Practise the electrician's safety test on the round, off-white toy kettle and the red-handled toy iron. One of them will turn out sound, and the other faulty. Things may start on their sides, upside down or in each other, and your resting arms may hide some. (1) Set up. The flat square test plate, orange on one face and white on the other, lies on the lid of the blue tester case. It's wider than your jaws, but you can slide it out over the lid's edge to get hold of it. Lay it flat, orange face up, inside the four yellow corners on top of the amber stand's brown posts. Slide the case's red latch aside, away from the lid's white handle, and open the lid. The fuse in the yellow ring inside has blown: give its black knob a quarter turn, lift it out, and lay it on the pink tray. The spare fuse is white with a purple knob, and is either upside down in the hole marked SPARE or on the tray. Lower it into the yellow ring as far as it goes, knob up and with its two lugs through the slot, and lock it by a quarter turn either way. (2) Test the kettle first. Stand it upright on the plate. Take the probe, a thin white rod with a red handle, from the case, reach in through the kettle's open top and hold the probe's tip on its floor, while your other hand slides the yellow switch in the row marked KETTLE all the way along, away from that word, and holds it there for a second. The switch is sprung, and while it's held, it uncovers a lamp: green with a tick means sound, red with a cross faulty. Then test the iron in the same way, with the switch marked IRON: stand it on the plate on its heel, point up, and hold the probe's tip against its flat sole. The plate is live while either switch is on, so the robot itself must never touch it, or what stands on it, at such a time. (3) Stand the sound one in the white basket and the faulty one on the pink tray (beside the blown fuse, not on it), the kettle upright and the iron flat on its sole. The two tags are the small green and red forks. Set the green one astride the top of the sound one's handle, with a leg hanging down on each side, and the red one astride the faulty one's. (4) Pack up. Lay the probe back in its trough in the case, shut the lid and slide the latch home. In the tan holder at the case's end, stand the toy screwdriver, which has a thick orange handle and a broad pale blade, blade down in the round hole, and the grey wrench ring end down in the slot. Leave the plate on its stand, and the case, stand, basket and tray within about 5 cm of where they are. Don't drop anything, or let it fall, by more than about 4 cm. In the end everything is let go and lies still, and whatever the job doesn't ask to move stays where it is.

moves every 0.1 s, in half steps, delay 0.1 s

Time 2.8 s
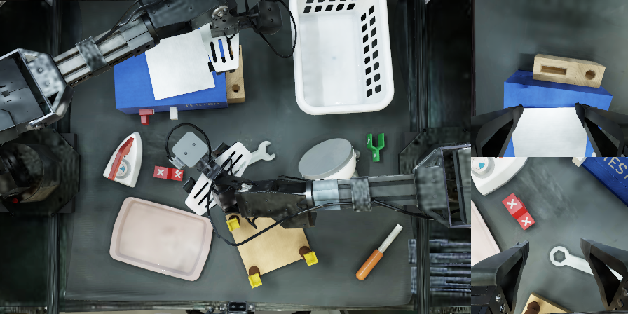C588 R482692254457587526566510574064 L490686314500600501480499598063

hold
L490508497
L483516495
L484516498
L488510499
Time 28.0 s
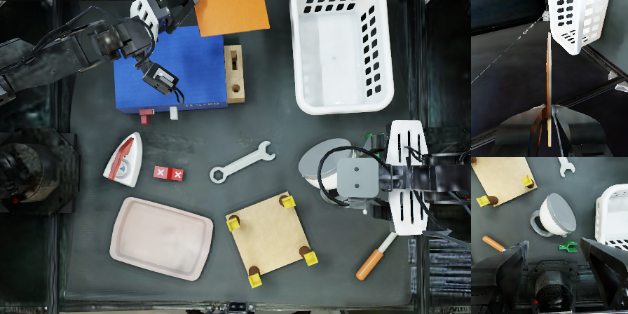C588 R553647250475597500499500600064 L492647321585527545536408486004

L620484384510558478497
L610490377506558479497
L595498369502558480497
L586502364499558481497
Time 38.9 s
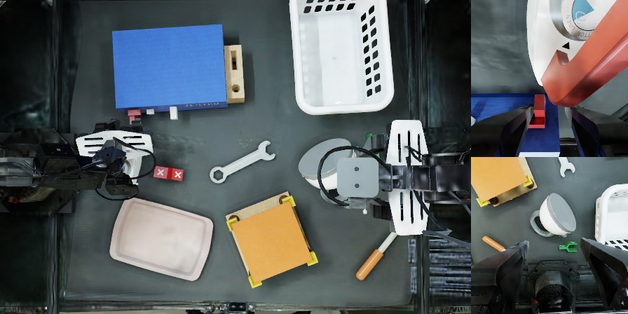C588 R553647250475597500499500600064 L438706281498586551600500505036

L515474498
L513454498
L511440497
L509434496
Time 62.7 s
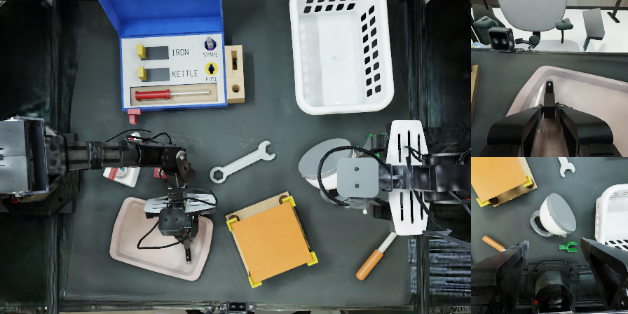C588 R553647250475597500499500600064 L472710210507549413600499507012

L508500509
L506502508
L506500508
L506500508
L506500508
L505500505
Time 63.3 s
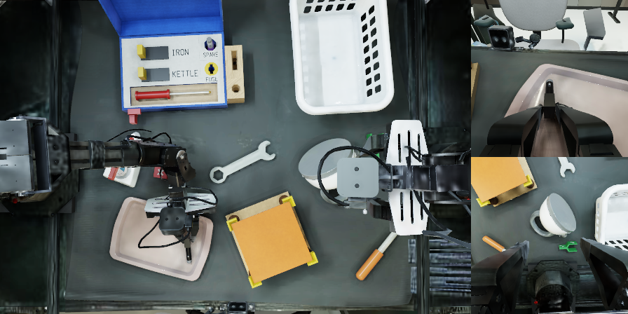C588 R553647250475597500499500600064 L473710210507549413600499508012

L503500503
L504498501
hold
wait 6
L500500500500500500518
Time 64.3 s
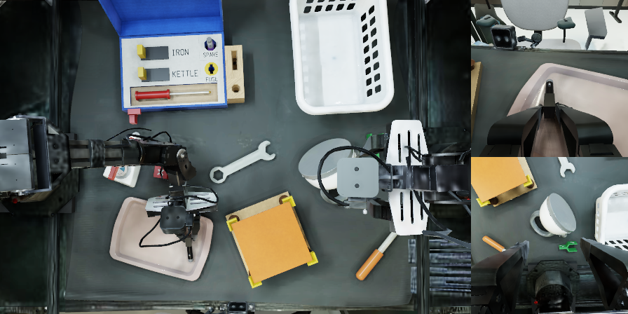C588 R553647250475597500499500600064 L473710211508550414600499509012

L500500500500500500518
L500500500500500500514
hold
hold
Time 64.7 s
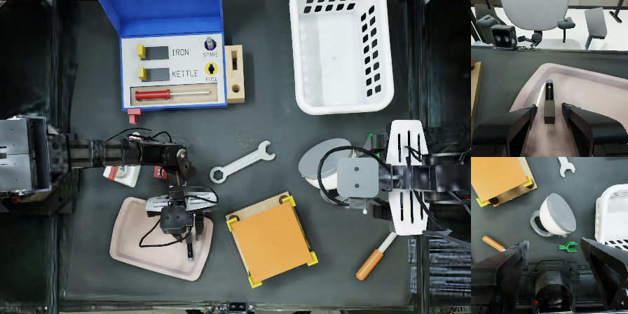C588 R553647250475597500499500600064 L473710211508550414600499509029

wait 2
L496484528
L495470555
L490452585504502499500
L485442598506504500500
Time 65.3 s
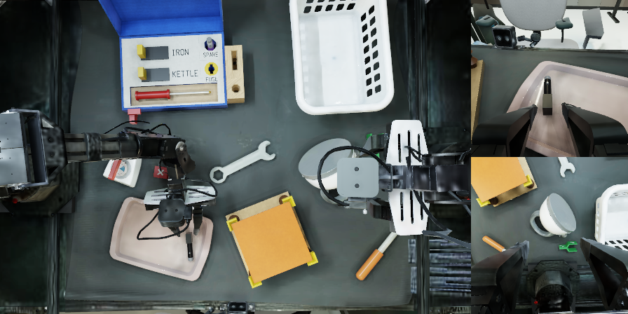C588 R553647250475597500499500600064 L472707218507550414600499508029

L459444613528518510500
L440452624549530518500
L439468641572534525500
L446484653588530527500
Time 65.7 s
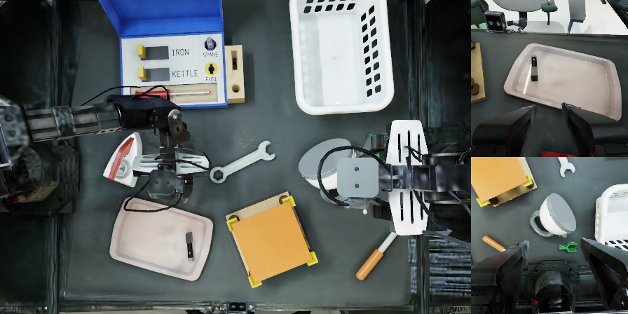C588 R553647250475597500499500600064 L465699237493566425600507497029

L470488664598520522500
L492484668602514514500
L518474663598508505500
L536466660596504498500
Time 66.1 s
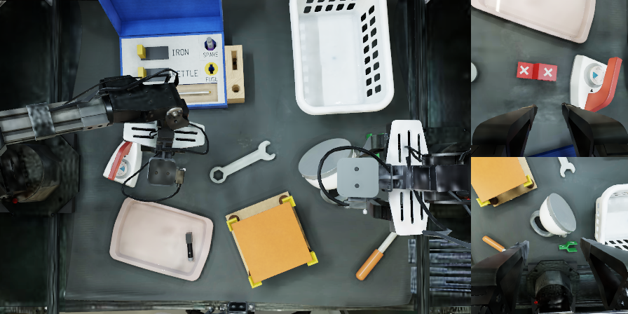C588 R553647250475597500499500600064 L459697266475593474597525497029

L556456655593504487500
L569450651590504482500
L584454642583508478500
L594462637578512474500
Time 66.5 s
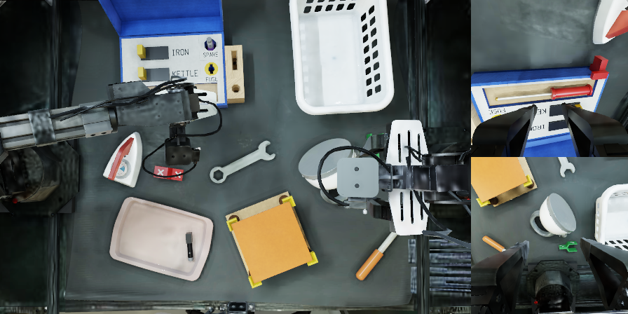C588 R553647250475597500499500600064 L467690293480594528598518510029

L591484619565514477500
L583502603551516481500
L561522580530512488500
L538532565517508492500
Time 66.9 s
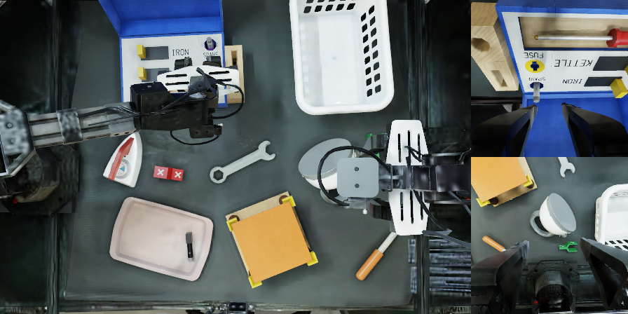C588 R553647250475597500499500600064 L483690314494579561600502506029

L518520545510504494500
L510506524505502495500
L508498509
L505500504
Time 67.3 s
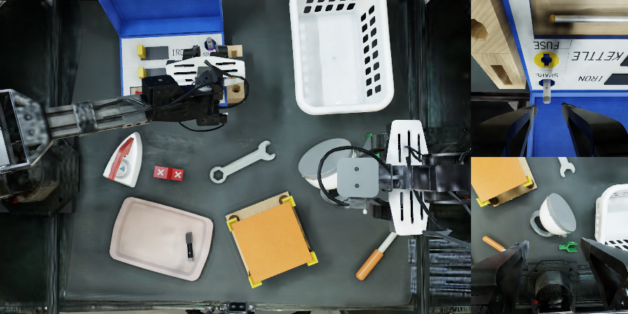C588 R553647250475597500499500600064 L484693319496577564600500505029

L505500504
L505498504
L505496504
L504498501
